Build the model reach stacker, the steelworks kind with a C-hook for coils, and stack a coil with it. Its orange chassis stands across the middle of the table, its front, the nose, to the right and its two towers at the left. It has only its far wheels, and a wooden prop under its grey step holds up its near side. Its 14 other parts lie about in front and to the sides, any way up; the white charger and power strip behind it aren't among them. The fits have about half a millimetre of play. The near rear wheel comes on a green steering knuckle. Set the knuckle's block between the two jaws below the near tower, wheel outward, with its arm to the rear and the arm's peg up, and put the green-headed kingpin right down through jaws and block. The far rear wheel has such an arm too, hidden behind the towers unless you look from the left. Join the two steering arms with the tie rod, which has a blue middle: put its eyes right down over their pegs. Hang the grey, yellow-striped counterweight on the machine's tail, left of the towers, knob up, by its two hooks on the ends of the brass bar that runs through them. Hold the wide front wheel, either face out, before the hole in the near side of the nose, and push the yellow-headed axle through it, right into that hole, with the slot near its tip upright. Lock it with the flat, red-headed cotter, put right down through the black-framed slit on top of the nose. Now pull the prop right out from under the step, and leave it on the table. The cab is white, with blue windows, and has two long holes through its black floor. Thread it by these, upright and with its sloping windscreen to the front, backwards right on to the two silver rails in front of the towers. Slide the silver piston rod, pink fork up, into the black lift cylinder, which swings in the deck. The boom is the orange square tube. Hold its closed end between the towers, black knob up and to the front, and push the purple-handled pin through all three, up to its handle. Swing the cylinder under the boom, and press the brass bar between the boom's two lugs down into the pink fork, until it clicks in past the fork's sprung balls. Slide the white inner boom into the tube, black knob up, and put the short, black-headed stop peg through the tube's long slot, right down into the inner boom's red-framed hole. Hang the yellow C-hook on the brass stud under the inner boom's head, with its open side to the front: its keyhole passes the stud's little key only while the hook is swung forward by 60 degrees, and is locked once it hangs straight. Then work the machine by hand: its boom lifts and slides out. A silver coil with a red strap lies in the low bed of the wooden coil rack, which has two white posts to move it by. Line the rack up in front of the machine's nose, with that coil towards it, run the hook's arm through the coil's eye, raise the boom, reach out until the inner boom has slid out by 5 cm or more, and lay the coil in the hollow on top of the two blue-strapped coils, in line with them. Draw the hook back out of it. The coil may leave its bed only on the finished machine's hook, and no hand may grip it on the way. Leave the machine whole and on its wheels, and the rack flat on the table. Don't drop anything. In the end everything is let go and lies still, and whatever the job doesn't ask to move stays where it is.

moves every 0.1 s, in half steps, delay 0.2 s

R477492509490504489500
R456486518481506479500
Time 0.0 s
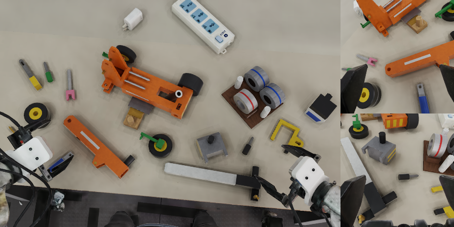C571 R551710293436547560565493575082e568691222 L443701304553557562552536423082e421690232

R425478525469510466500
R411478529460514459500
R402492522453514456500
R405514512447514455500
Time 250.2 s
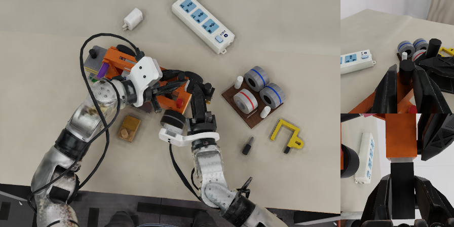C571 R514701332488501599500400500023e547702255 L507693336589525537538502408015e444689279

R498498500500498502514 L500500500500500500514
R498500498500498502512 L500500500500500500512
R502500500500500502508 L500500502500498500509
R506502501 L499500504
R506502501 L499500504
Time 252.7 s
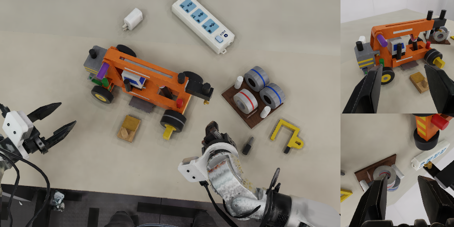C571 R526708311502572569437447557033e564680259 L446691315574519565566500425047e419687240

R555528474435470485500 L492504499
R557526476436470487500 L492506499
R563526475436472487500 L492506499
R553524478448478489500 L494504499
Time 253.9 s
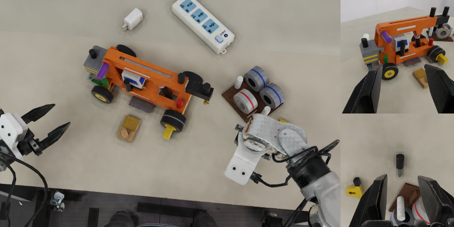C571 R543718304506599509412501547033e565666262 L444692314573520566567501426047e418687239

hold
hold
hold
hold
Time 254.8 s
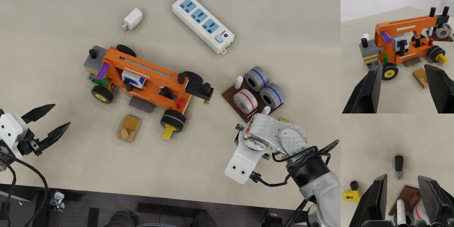C571 R543721305504600509413499549033e565668263 L444692314573520566567501426047e418687239

R504534501
R504530501
R504526499
R504524497
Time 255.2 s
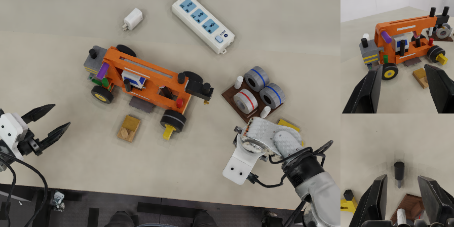C571 R543726305505599510413499550033e564670263 L444692314573520566567501426047e418687239

R502524498
R502524498
R502520498
R504514497
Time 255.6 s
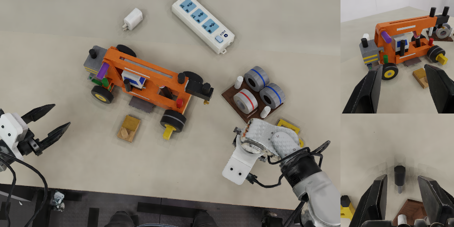C571 R543730306505599510413499550033e563672264 L444692314573520566567501426047e418687239

R501510496
R501508496498500500466
R499508494498500500466
R499508494498498500481
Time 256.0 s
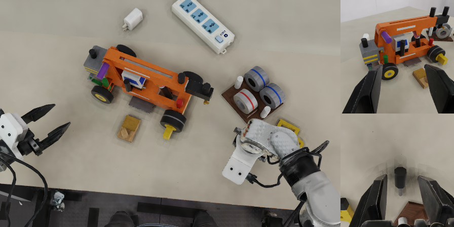C571 R544731306505599510414499550026e563672264 L444692314573520566567501426047e418687239

R499506496498498498488
R499506496498498500488
R499506496498500500488
R499506496
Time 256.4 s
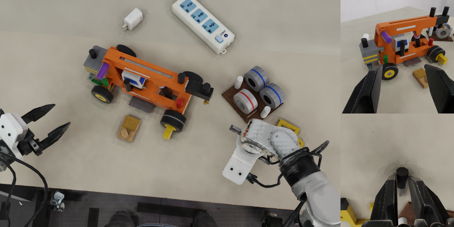C571 R544731306505599510413499550012e563672264 L444692314573520566567501426047e418687239

R499506496
R499506496
R499506496
R499506496
R499506496
R499506496
R499506496
R499506496
R499506496
R499506496
R499506496
R499506496
R499496496
R499484496
R493468491494504503490
R482454486489508508490
R458446478482514513490
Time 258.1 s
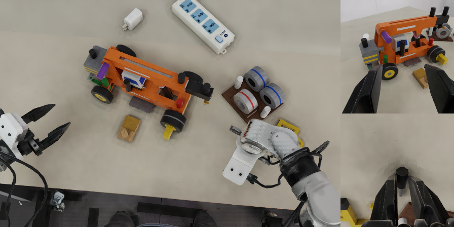C571 R544730305505600509413500550012e563672264 L444692314573520566567501426047e418687239

R445444467474520518490
R426456460474524518490
R413466460476526516490
R404486467493526505490e477480525
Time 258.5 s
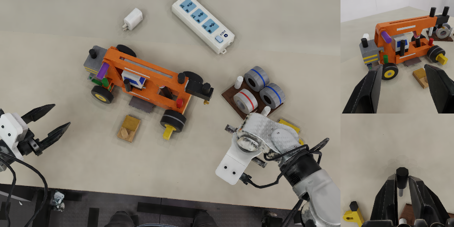C571 R538723300499600496418502557012e563670265 L444692314573520566567501426047e418687239

R402500476509526495490e463482536
R406520481522524483490
R413532484527524476490
R439522501527520478490
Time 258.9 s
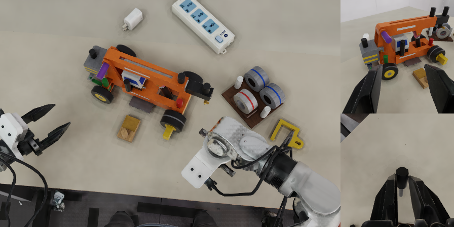C571 R521722295496600493426502567012e558668269 L444692314573520566567501426047e418687239

R461512508524518482490
R488502512515514490490
R495498511510506497490e485488508
R503494510506502499490e498484502
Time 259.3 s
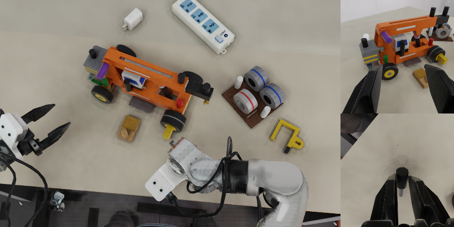C571 R508726292507600505433501574012e547671276 L444692314573520566567501426047e418687239

R501494504
R500496502
R501494504
R500494502
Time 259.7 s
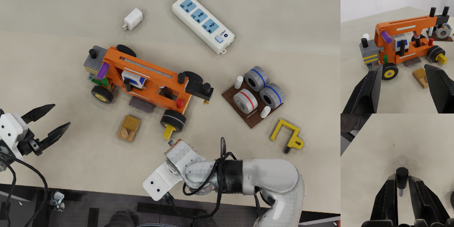C571 R508726293508599507434500575012e545670276 L444692314573520566567501426047e418687239

hold
hold
hold
hold
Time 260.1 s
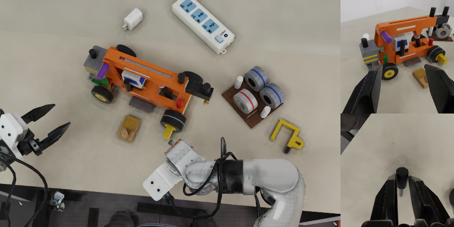C571 R508726293509599508434500575012e545670276 L444692314573520566567501426047e418687239

R500508502
R498514502
R498520500
R500522498
R502518500
R502518500
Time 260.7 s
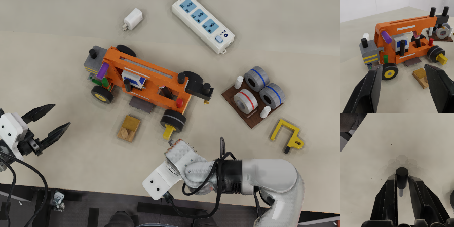C571 R508727293508599508435500576012e545670276 L444692314573520566567501426047e418687239

R500518498498498500490
R500514498
R500508500
R500506498
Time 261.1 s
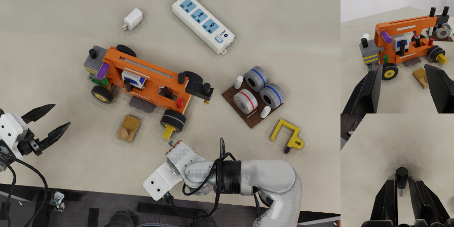C571 R508730294508599507435500576012e544672276 L444692314573520566567501426047e418687239

R500506498
R500504498
R500504498
hold
hold
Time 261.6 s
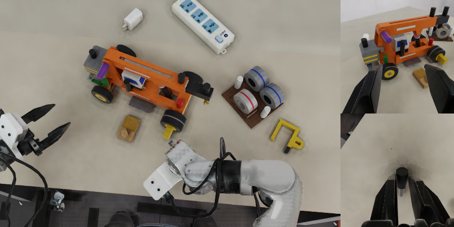C571 R508730294508599507434500575012e544672276 L444692314573520566567501426047e418687239

hold
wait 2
R500500500500500502518
R500500500500500500518
R500500500502500500514
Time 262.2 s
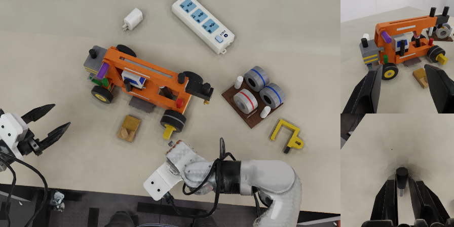C571 R508731293508599507434500575013e544672276 L444692314573520566567501426047e418687239

hold
hold
hold
hold
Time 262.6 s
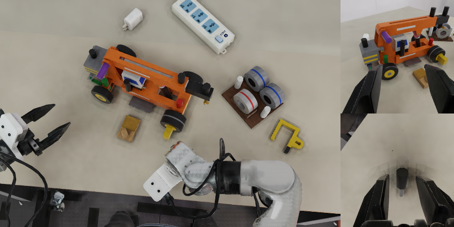C571 R508731293508599507434500575029e544672276 L444692314573520566567501426047e418687239

R500476498
R497452496498500500500
R493422495
R491406491
R493434493
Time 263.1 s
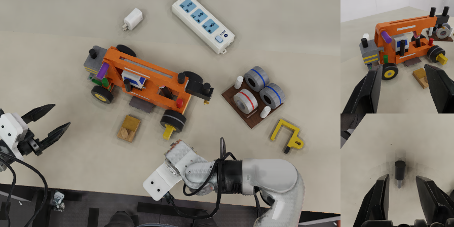C571 R508726294508599509433499574029e545669276 L444692314573520566567501426047e418687239

R497472492e498472500
R499496494e496486501
hold
hold
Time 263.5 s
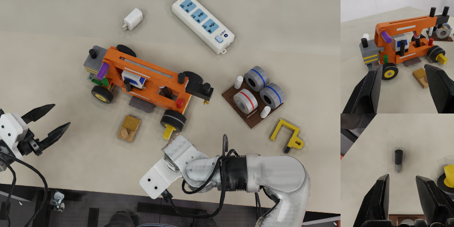C571 R507716293508599508433500574029e545663277 L444692314573520566567501426047e418687239

hold
hold
R511490505503516508500
R521482507507530517500
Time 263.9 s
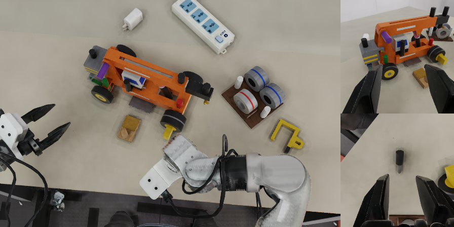C571 R507716293508599507433500574029e546662277 L444692314573520566567501426047e418687239

R532472510510548531500
R535468507513556536500
R538464511516558542500
R536462513518558544500
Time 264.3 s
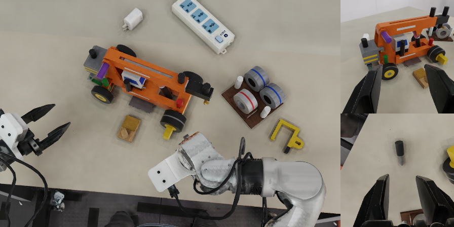C571 R513713294499600510451491587029e552663273 L444692314573520566567501426047e418687239

R543460516517556546500
R543460516517552550500
R549458519520548554500
R550456523522544557500
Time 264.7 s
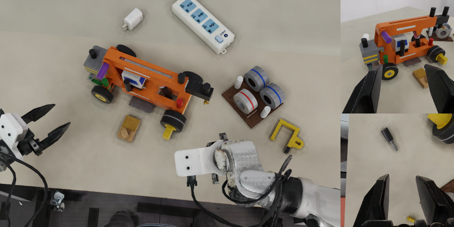C571 R522708295479595522492476597029e565667262 L444692314573520566567501426047e418687239

R554454525523540561507
R559450528525536565507
R565446533527534565508e516516403
R567446533530532566500e505522421
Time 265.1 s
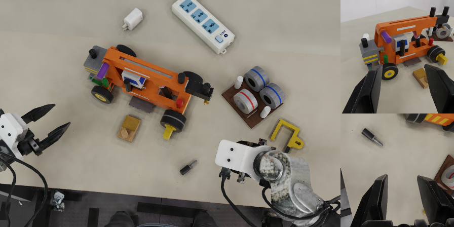C571 R533706296458583537530474592033e573674244 L444692314573520566567501426047e418687239

R571446532530534566506
R573450528528534567500
R576452525525534565505
R578458519523532563500
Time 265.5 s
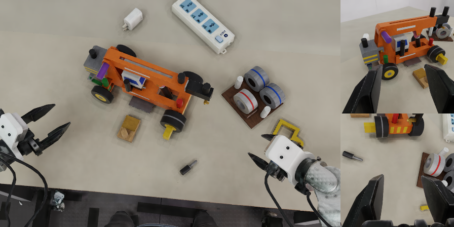C571 R545701300440556558559482579042e574680230 L444692314573520566567501426047e418687239

R563468513517526550500
R546476508513518536500
R522486501507508519500
R510494499503504510500
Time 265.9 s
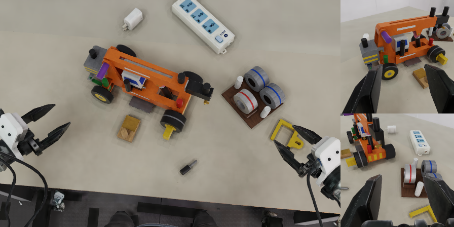C571 R556695304439526575577497564045e571687227 L444692314573520566567501426047e418687239

R501496496
R499498496
R497498496
R497498496
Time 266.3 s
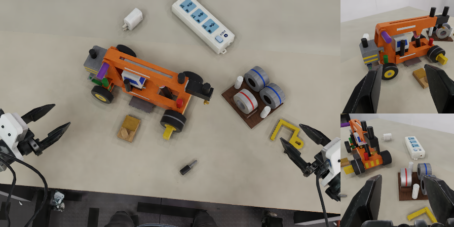C571 R559695305440521577579501561045e570689227 L444692314573520566567501426047e418687239

R497498496
hold
hold
hold
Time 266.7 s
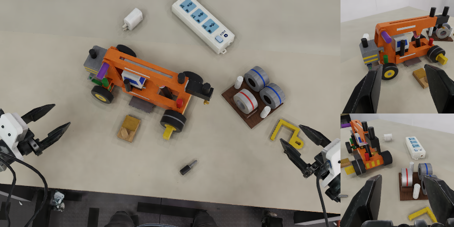C571 R558695304440520577579501561045e570689226 L444692314573520566567501426047e418687239

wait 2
L521502493507512507500
L542504486514526516500
L572506478524542527500
L587510473529552534500
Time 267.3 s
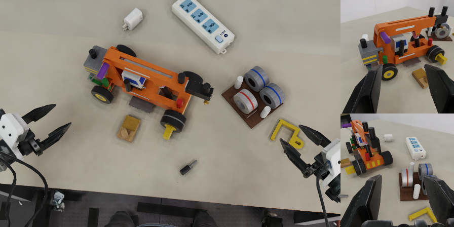C571 R558694304440520577579501562045e570689226 L446692314575520564564504423047e418687239

L596512468532556538500
L596514466530556538500
L596516466530556538500
L594516466530558538500
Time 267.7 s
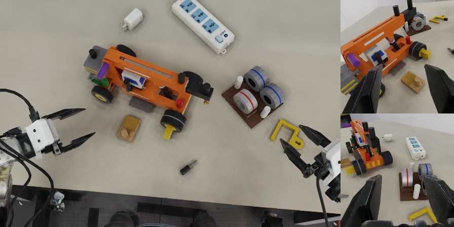C571 R558694304440520577579501562045e570689226 L461692309586526543536528411047e419687244

L588520465530558538500
L582522466530556538500
L574528467530556538500
L570526470530556538500
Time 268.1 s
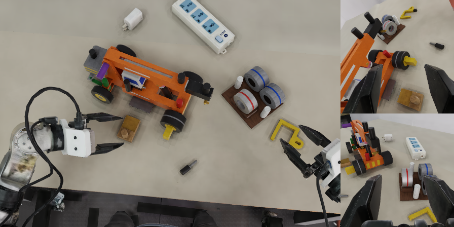C571 R558694304440520577579501562045e570689226 L477693304590540519496550413047e421686254

L563530473529556536500
L555532474531556536500
L547534477531556534500
L542536480533558536500
